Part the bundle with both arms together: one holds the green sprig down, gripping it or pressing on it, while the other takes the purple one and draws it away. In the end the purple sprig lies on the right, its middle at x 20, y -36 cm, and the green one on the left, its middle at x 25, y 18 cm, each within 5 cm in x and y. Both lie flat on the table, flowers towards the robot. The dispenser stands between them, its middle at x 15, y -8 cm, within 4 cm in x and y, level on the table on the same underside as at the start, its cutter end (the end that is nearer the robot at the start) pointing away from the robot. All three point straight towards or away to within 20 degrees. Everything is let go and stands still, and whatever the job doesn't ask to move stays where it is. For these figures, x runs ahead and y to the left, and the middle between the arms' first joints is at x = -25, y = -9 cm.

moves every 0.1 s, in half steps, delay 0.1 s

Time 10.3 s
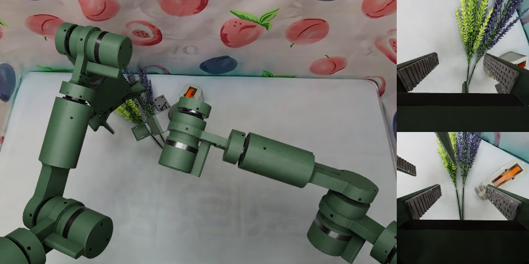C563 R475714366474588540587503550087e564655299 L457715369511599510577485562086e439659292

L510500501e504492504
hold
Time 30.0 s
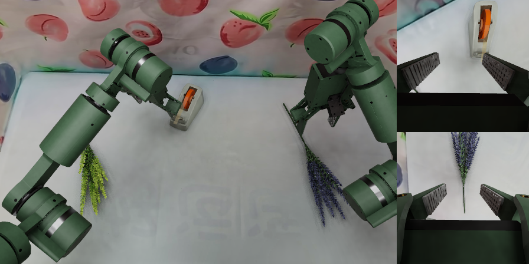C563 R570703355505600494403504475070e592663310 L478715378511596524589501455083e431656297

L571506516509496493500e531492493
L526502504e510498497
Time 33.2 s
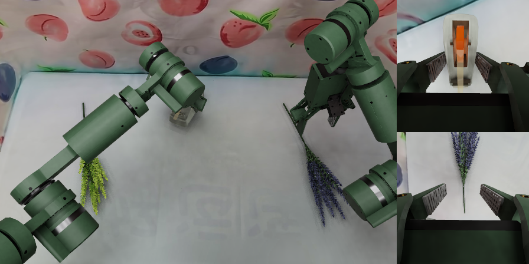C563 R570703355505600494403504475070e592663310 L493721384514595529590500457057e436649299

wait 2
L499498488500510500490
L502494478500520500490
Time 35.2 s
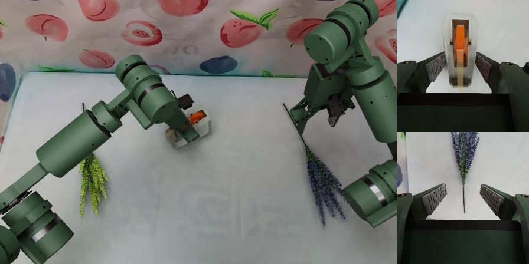C563 R570703355505600494403504475070e592663310 L495720364526595516552500414057e423659298

L500500472500524500490
L502500474500524500490
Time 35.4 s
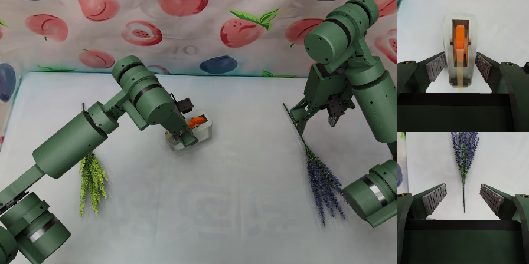C563 R570703355505600494403504475070e592663310 L495720361528595514544501410057e421660298

L502502472500526500490
L502500474500524502490
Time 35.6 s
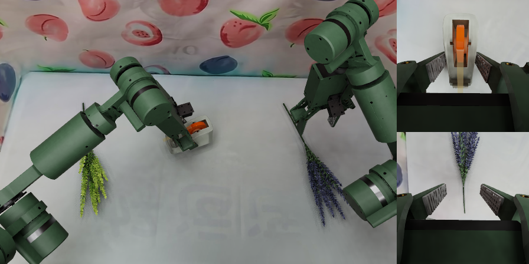C563 R570703355505600494403504475070e592663310 L495720358529595511535501406057e420660298

L500500474500524502490e504504496
L502500474500528500490e502504496
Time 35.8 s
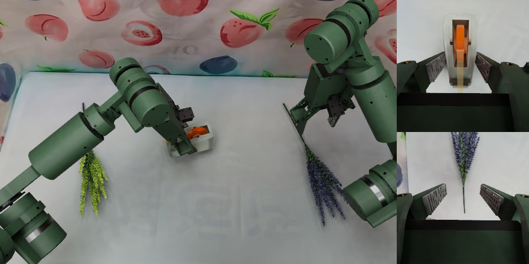C563 R570703355505600494403504475070e592663310 L495720356529595508526501403057e420661298

L504500476498524500490
L500500476500524500490
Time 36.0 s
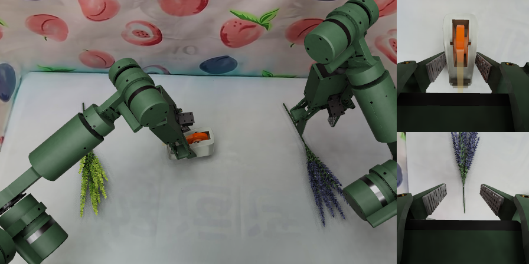C563 R570703355505600494403504475070e592663310 L495720353530595505516500401057e420661298

L502500474500528500490
L502500478500522502490
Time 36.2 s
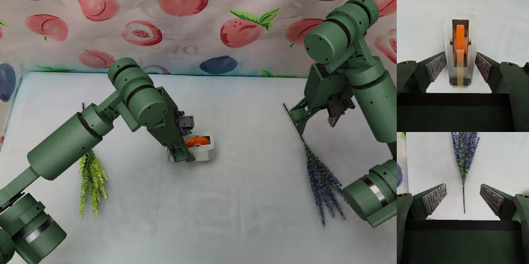C563 R570703355505600494403504475070e592663310 L495720350530595502506500400057e419661298

L502498478500524502490
L502500474500532500490
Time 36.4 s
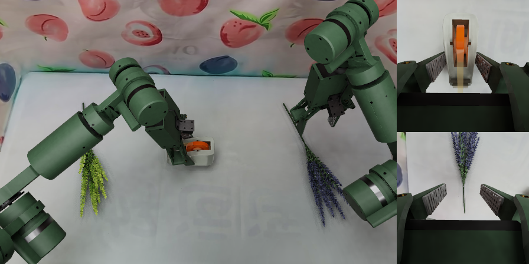C563 R570703355505600494403504475070e592663310 L496720348529596499497500400057e419660298

L502500482500522500490
L500500482500524500490e510500497
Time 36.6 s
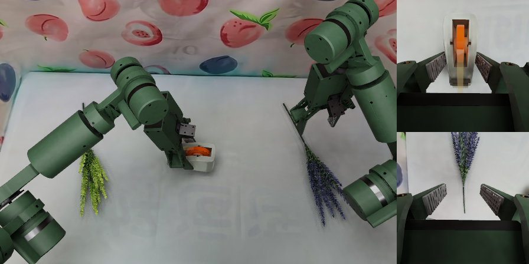C563 R570703355505600494403504475070e592663310 L496720345529596496487500401057e420659298

L500500474500534500490e514498499
L504500482500520500490
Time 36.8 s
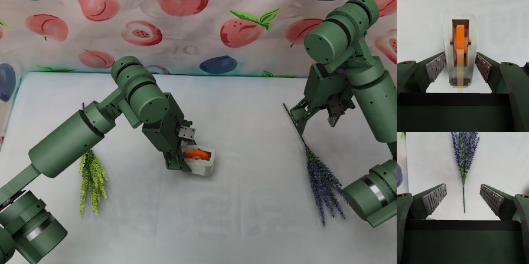C563 R570703355505600494403504475070e592663310 L496720343528596493476500403057e420659298

L501498484500520502490
L502500476500534502490
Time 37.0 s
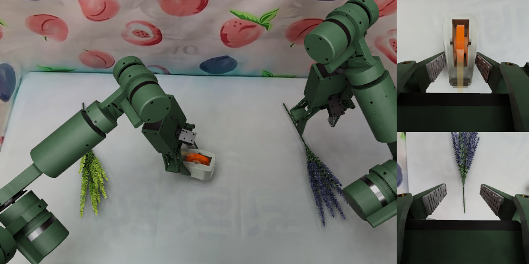C563 R570703355505600494403504475070e592663310 L496721341527596491468500405057e421659299

L502498476500538500490
L502498478500536500490
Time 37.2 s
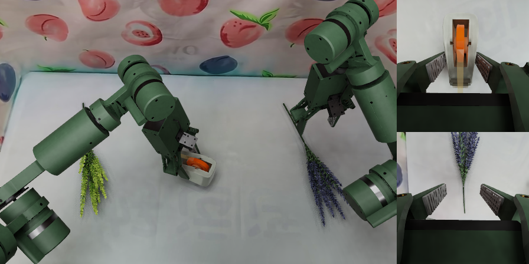C563 R570703355505600494403504475070e592663310 L496720338525596487456500410057e422657299

L502500480502536500490
L502500482502538502490e526490500
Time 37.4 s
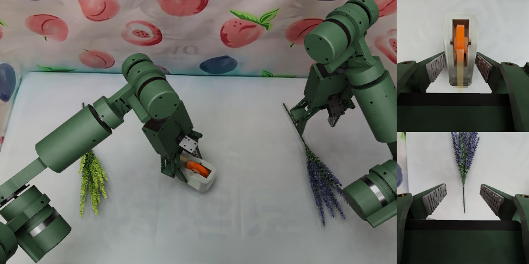C563 R570703355505600494403504475070e592663310 L496720336523596484444500417057e424656300

L501498484500538502490e530486499
L503498484500536500490
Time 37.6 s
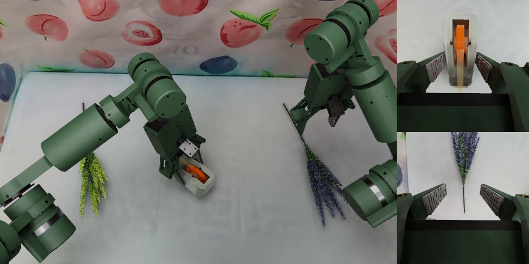C563 R570703355505600494403504475070e592663310 L496721334520596481432500427057e426654300

L501500488500536500490
L501500488500538500490
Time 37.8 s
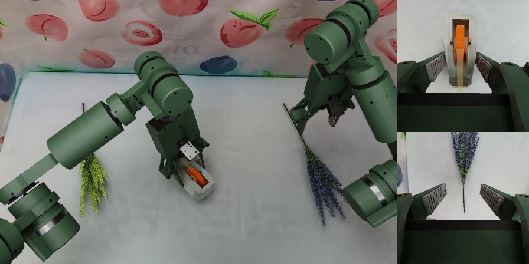C563 R570703355505600494403504475070e592663310 L496721332517596479423500437057e429652300

L501506492502536500490
L501516494502536500490
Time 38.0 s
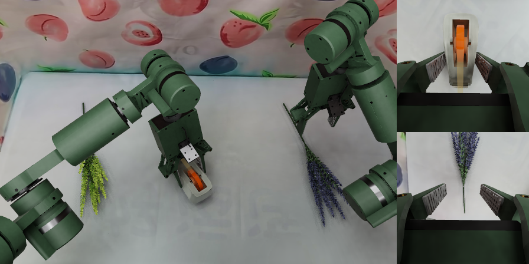C563 R570703355505600494403504475070e592663310 L496721331514596477414500449057e431650301

L501518494500538502490
L500516496500538502490e541480494
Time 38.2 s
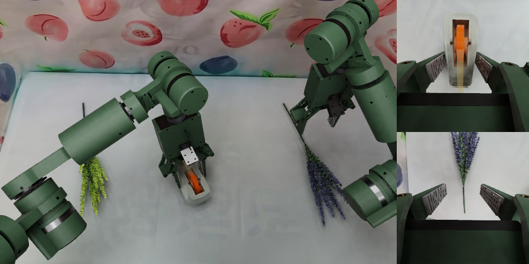C563 R570703355505600494403504475070e592663310 L496723331510596475408500461057e434648300

L502512498500520500490e525496492
L504510498
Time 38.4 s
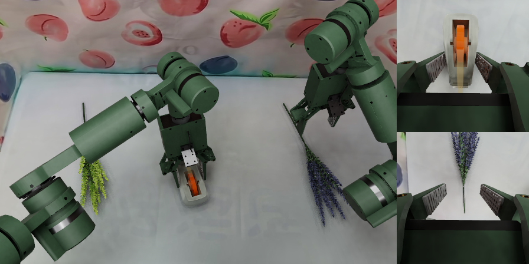C563 R570703355505600494403504475070e592663310 L496725331507596475404499472057e437646300

L500506500500500500519
L500500498500500500519
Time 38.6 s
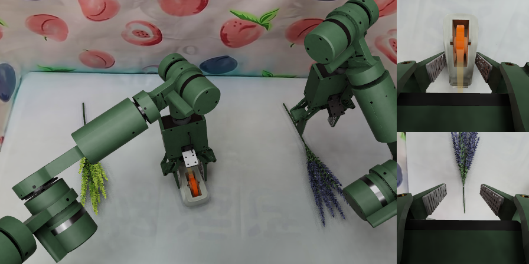C563 R570703355505600494403504475070e592663310 L496726331507596474404500473057e438646300

L500500498500500500519
L500502500500500500509
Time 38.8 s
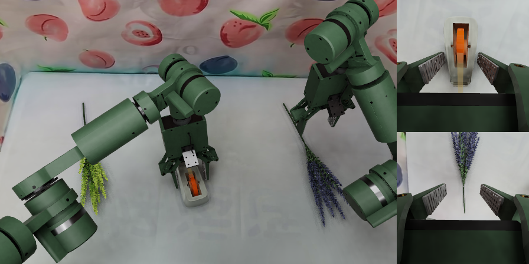C563 R570703355505600494403504475070e592663310 L496725330507596475404500473070e438646299

hold
hold
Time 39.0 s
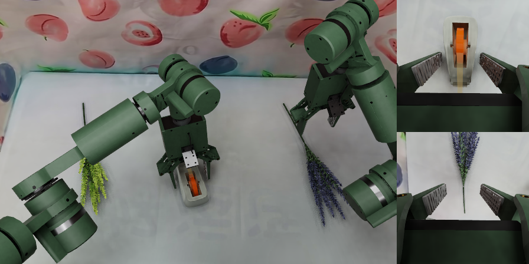C563 R570703355505600494403504475070e592663310 L496726330507596474404499473074e438646299

hold
L500476500500500500511
L500452500500500500511
